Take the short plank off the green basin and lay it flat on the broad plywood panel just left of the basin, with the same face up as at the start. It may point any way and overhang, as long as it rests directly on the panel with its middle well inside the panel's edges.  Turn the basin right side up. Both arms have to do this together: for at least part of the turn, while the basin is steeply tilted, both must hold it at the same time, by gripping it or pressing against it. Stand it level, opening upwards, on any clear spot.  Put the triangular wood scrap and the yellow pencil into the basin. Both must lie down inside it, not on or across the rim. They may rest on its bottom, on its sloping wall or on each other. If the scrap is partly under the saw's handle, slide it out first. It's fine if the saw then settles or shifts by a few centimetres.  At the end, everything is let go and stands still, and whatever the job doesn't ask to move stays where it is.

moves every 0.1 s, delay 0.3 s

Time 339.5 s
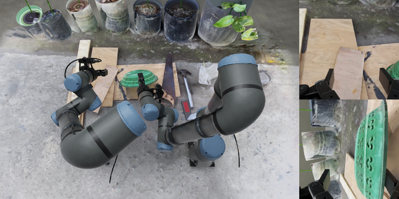C562 R486718401481543588509591458079 L426721417515566574599491488072

R497491514 L503497504504508505500
R497493511 L502498503503506504500
R497495511501500501478 L502497503504506504500
R496496512502500501478 L503497503504506504500
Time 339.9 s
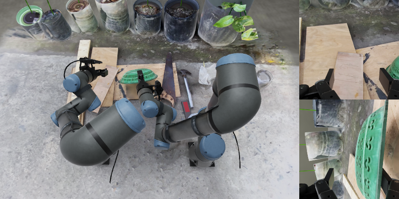C562 R485715405481541589509591460068 L427719418518563576598498478072

R496496515502500501479 L504498504504508505500
R496495516501500500494 L504498504504508505500
R497496512 L502498503503506504500
R497496512501500500480 L502497503503506504495
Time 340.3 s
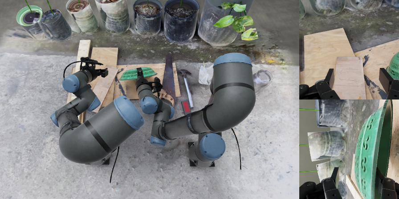C562 R484714411481539590508592462047 L428718420522560577595505469072

R497497512500500500480 L503498503503506504495
R496496516500500500481 L504497504504508505495
R497497512500500500495 L503497503503506503500
R497496512499500500487 L505496504503506504500
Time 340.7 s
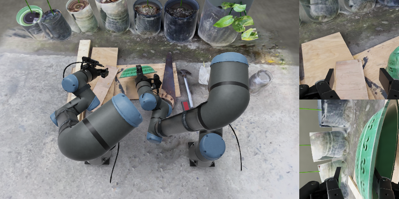C562 R483712415481538590508592463032 L429717421525558578592511462067

R498495512498500501487 L507495506504506504500
R498495511497500501487 L508495506504506504500
R500495511497500502491 L509495506504507503500
R502495512496501503492 L511494506503507504500
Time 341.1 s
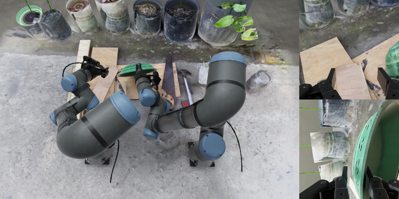C562 R482711419481540590508592461015 L431716422528556578588518456067

R505495515495502506486 L513494507504508505500
R506495514495502508491 L514494507504508505500
R507496514495501509491 L514494507504508505500
R507496514494501508491 L515493507504508505500
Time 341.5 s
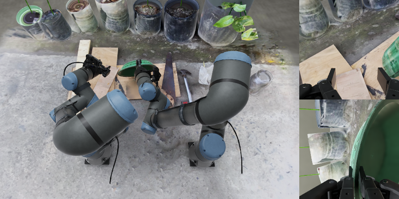C562 R483710424480543588505590457009 L435714424532554578583524449067

R505497511495501506491 L511495505503506504500
R504497510495501506491 L511496505504506504495
R505497511496501507491 L512496505504507504495
R507496514494501508491 L515495506504508505500
